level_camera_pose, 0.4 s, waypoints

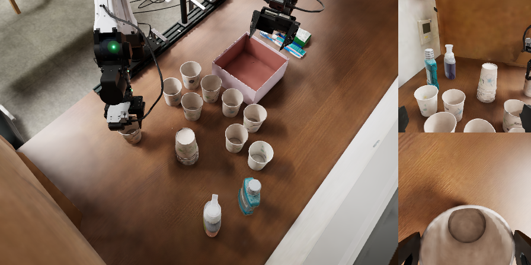R -216 781 427, 0 93 -36, -100 -2 -6, 71. L 192 621 616, -45 1 -89, -89 -2 45, 92. Camera 871, 0 89 46, 100 0 0
R446695357500593464400498494071 L548655404455501411411498545092

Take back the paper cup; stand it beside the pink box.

R446696357500593464400498494086 L548655404455502411411498545092
